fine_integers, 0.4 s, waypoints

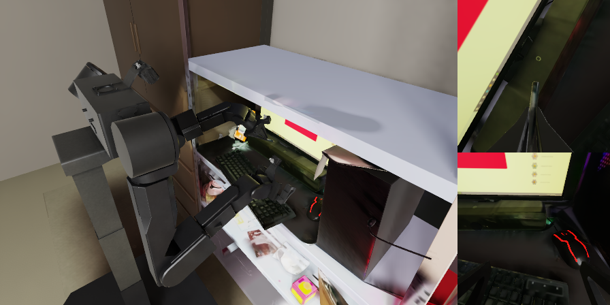R 442 -225 136, 93 1 -36, 0 -100 -2, 99. L 601 39 134, 58 -38 -72, -79 -47 -39, 7. Camera -132 -692 751, 49 67 -56, 81 -59 0
44244,-22517,13554,-25764,107,-17736,9899,60116,3868,13380,-24165,16134,-11692,739

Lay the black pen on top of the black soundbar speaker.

44242,-22517,13550,-25766,107,-17733,9899,65517,-2066,11701,-22165,20111,-11329,0
